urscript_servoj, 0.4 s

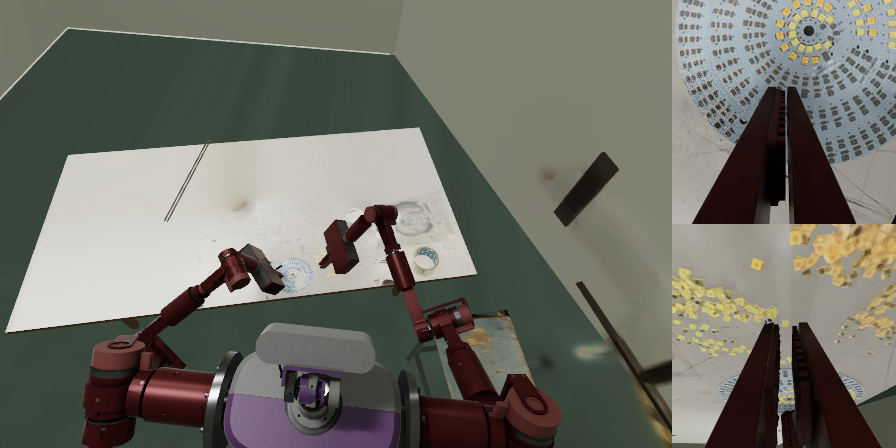R joints 150 -98 -114 -48 49 102 101, 513 43 16, -17 48 -86, -94 -35 -1, 5. L joints 59 73 -46 -110 -35 93 -5, 450 189 18, 28 -33 -90, -77 -64 0, 0. Camera -92 -26 1171, 56 3 -83, 10 -99 3
servoj([2.6138, -1.7094, -1.9982, -0.8454, 0.8485, 1.7732, 1.7644]) # right
rq_move(241) # right
servoj([1.0223, 1.2788, -0.8031, -1.9267, -0.6180, 1.6232, -0.0830]) # left
rq_move(255) # left

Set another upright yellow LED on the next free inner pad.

servoj([2.6146, -1.7047, -1.9989, -0.8425, 0.8533, 1.7736, 1.7568]) # right
rq_move(255) # right
